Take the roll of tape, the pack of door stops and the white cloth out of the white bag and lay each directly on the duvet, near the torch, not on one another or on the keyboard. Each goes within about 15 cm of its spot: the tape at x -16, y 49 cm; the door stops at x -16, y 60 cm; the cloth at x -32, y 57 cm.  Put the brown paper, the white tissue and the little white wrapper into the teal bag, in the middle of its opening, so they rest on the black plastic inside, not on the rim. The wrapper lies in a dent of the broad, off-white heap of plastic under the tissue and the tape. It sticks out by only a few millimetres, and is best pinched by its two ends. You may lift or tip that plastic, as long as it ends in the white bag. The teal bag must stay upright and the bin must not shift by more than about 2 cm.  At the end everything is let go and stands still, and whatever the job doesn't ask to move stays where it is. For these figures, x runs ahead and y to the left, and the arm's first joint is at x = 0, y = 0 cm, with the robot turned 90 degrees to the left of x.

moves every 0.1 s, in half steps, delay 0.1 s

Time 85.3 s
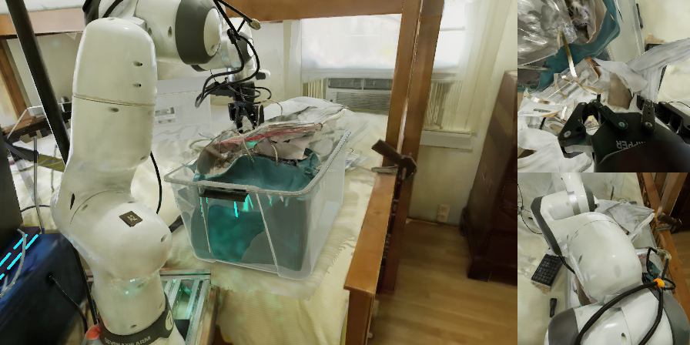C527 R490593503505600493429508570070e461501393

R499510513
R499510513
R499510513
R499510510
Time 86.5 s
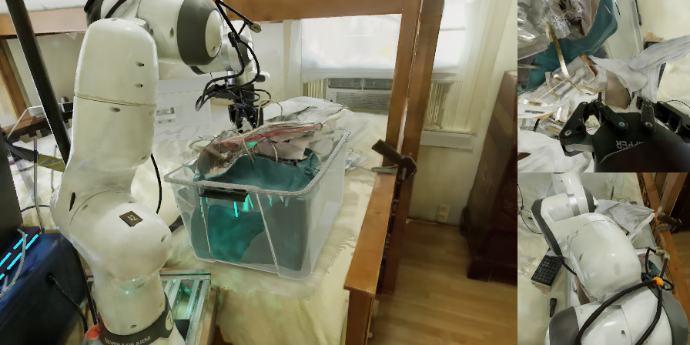C527 R490595505505600495429507570062e462501393

R502498499500500500460
R502500499500500500460
R502500499500500500460
R502500499500500500460
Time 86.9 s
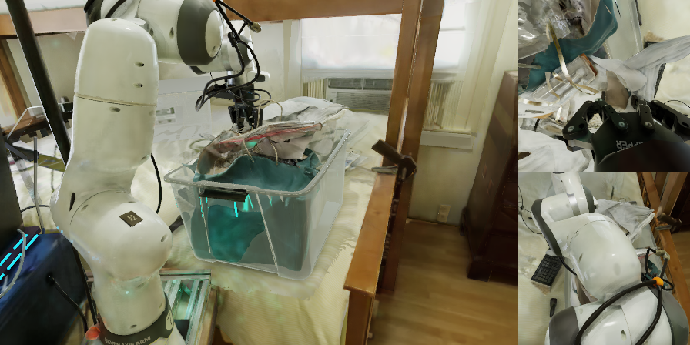C527 R490594505505600495429507570053e462501393

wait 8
R502474496
R504448495
R510418479
R515394464
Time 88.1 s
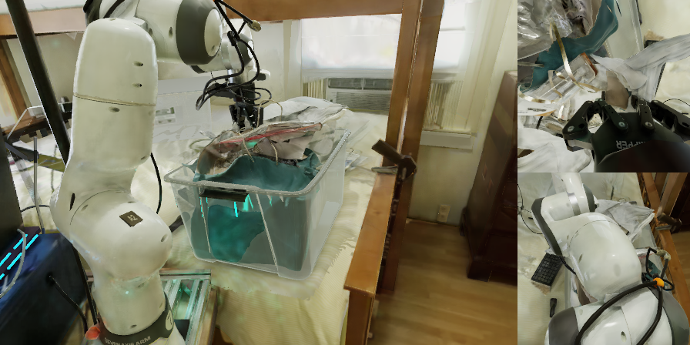C527 R491592505506600496430507571053e461501392

R498374442
R481366424
R467386409499494506490
R460412402502492506490
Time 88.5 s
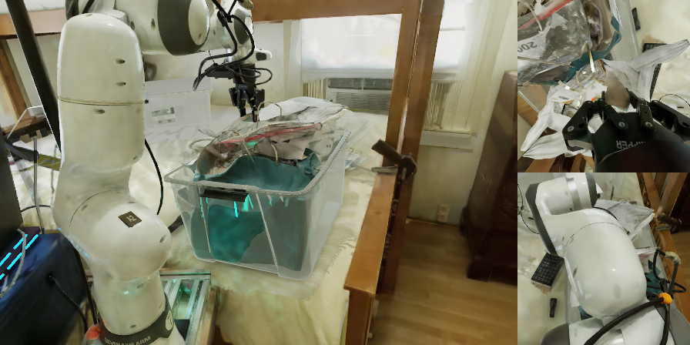C527 R492576499507600497431507572053e457496386

R458440396503490508490
R469470415502490506490
R473488410502488506490
R472498406506486506490
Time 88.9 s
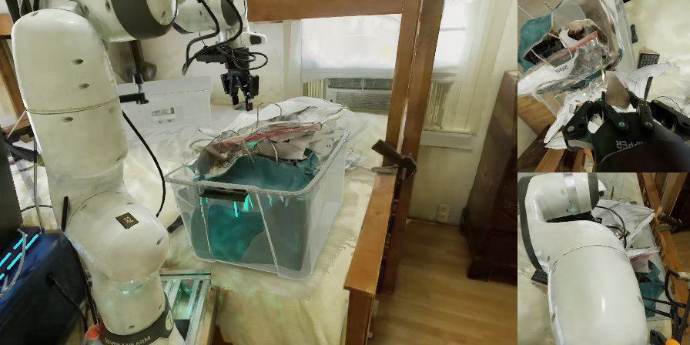C527 R488566488505600499429504570053e448491375

R471502397509482506490
R480502418509486503490
R478500414509486503490
R476502411512484504490
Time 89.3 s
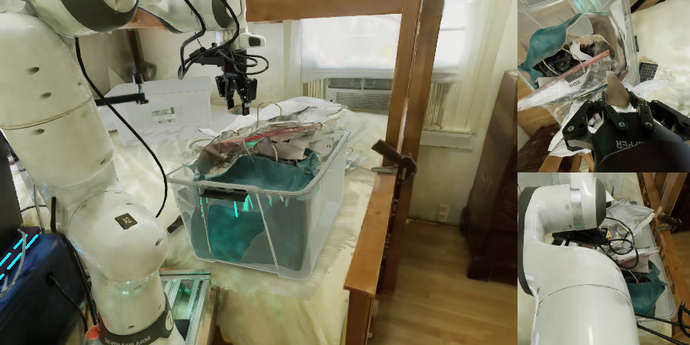C527 R486565477502600502425501566052e439489365

R472506401512482504490
R478504422511486502490
R474504419513486501490
R471506419514484503490
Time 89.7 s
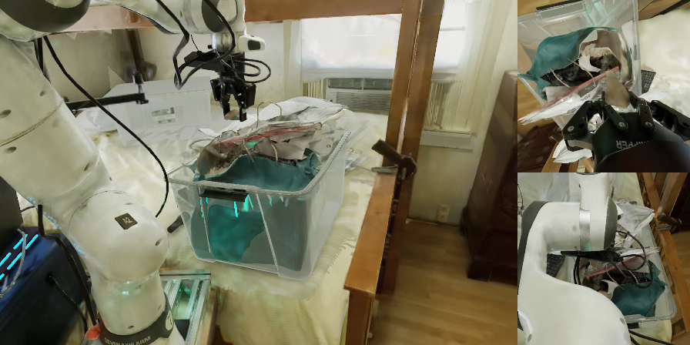C527 R484565465500600506421496562052e430489354

R467510409514482503490
R473508429511484502490
R474532445510486501490
R475558461507488500490
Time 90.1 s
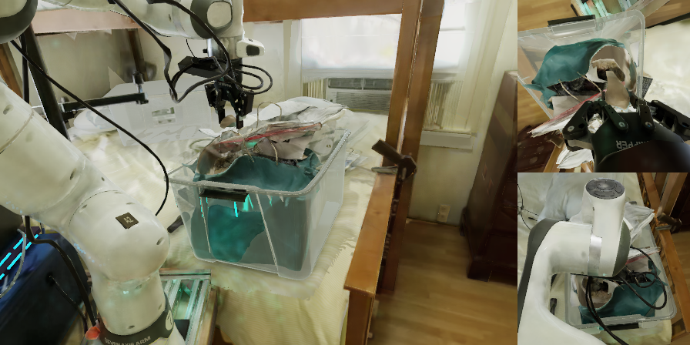C527 R482566453497599511418492557052e422491344

R477578468507490500490
R482586480506490501490
R486578490506492501490
R490566499504492499490
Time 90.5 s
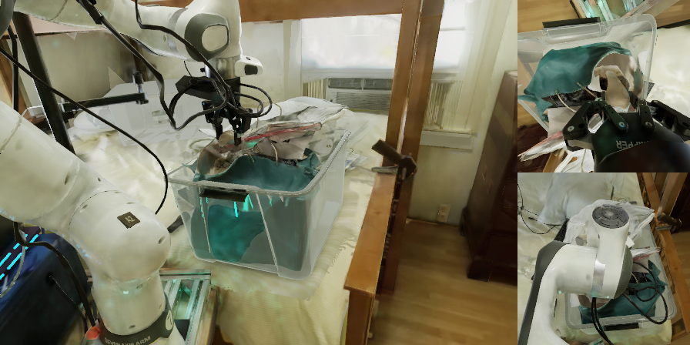C527 R480577448497599513417490555052e419492340

R492550505504492499490
R492540510503492501490
R492532513503492501490
R493528514503492501490
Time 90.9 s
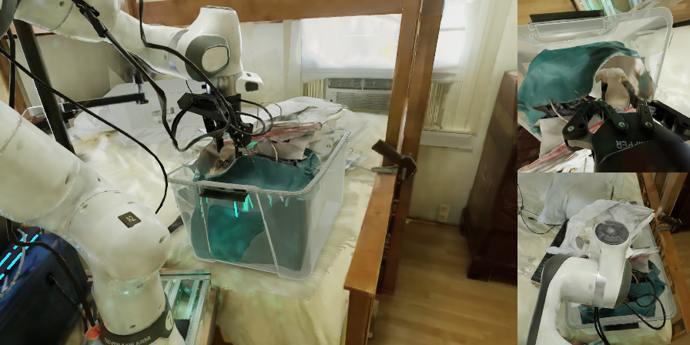C527 R480584447497599514416490553052e419492339

R494528516501492502490
R494530516501492502490
R493536514502492503490
R493540514501492504490
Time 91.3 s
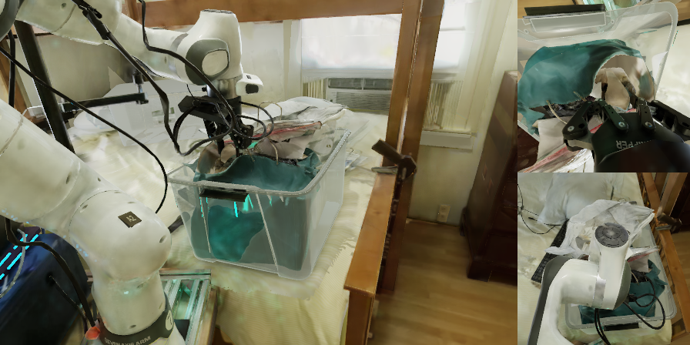C527 R480585448498599516415490552052e419492340

R492540513499492503490
R492534513499492503490
R490530511499494503490
R490526511499494503490
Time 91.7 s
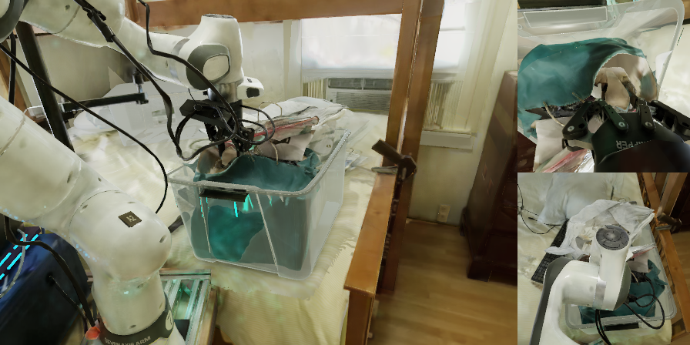C527 R480587449498599516415490552052e420492340

R490524511499494503490
R489524509498494504490
R489524509498494504490
R489522509498494504490
